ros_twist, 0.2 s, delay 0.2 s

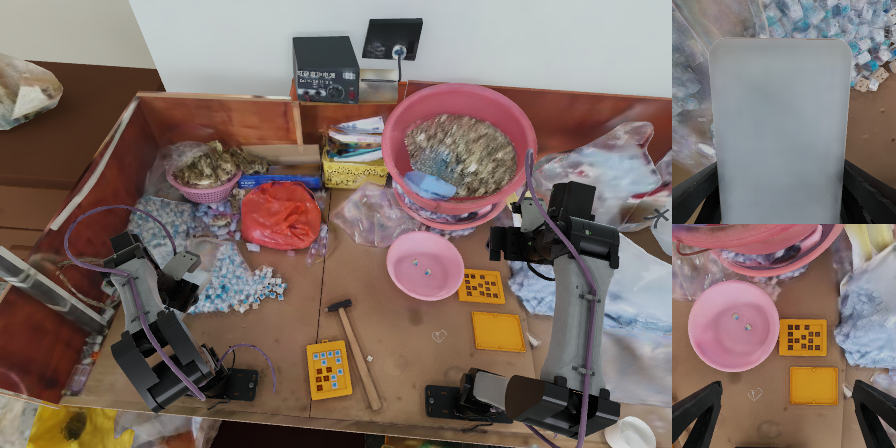R 272 -338 302, 47 3 -88, 2 -100 -2, 90. L 178 407 113, 20 -9 -97, -32 -95 3, 67. Camera -156 23 981, 55 2 -83, 8 -100 2

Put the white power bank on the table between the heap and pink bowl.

right_twist: {linear: {x: 0.000, y: 0.000, z: 0.000}, angular: {x: 0.00, y: 0.00, z: 0.00}}
right_gripper: {position: 0.090}
left_twist: {linear: {x: 0.107, y: -0.232, z: -0.005}, angular: {x: -0.01, y: 0.02, z: -0.64}}
left_gripper: {position: 0.027}
